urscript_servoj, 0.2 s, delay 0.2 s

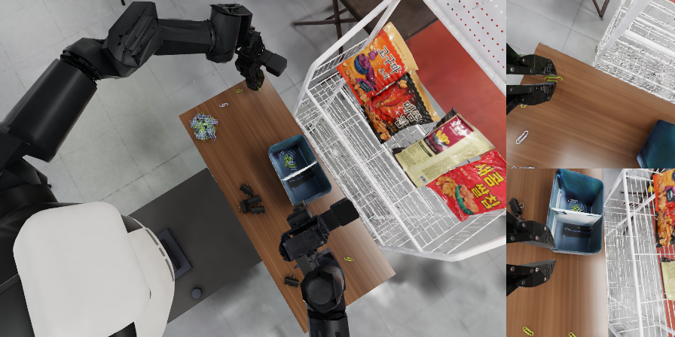R joints -63 -53 74 -114 -137 24 -70, 452 -127 149, 35 13 -93, -3 -99 -15, 21. L joints -87 31 -122 -47 51 20 -51, 581 314 44, 7 -19 -98, -94 -33 -1, 8. Camera 303 -63 1002, 10 15 -98, 83 -56 0
servoj([-1.1030, -0.9190, 1.2974, -1.9911, -2.3953, 0.4179, -1.2230]) # right
rq_move(197) # right
servoj([-1.5169, 0.5394, -2.1319, -0.8172, 0.8826, 0.3505, -0.8819]) # left
rq_move(234) # left

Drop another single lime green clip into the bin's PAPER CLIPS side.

servoj([-0.9114, -1.1312, 1.3054, -2.1570, -2.3210, 0.0994, -1.2264]) # right
rq_move(196) # right
servoj([-1.7331, 0.6302, -2.0205, -1.3423, 1.1337, 0.7937, -0.5798]) # left
rq_move(255) # left
